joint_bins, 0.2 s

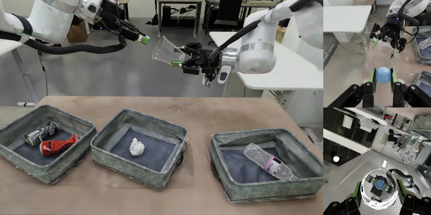R joints -1 15 12 -111 99 110 29, 632 -71 277, 19 98 -2, -89 16 -43, 67. L joints -21 9 5 -95 -63 116 95, 620 41 344, 9 -86 -50, -100 -10 0, 29. Camera -84 -24 553, 81 0 -59, 1 -100 1

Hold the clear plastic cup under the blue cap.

128 128 128 128 128 128 128 80 127 130 127 128 127 131 130 0
